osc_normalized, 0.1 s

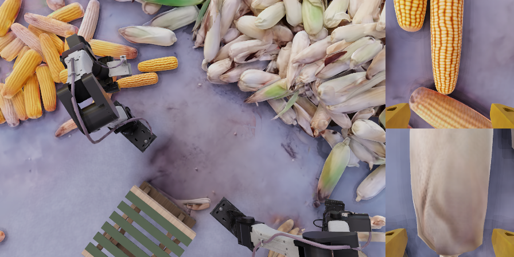R 260 -536 35, 21 -30 -93, -82 -57 0, 71. L 102 429 132, 21 -17 -96, -60 -80 1, 64. Camera 78 4 1186, 7 8 -99, 66 -75 -1

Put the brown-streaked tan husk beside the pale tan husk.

[-0.003, 0.006, 0.084, -0.003, -0.004, 0.000, -0.52, 0.000, 0.000, 0.000, 0.000, 0.000, 0.000, -0.35]
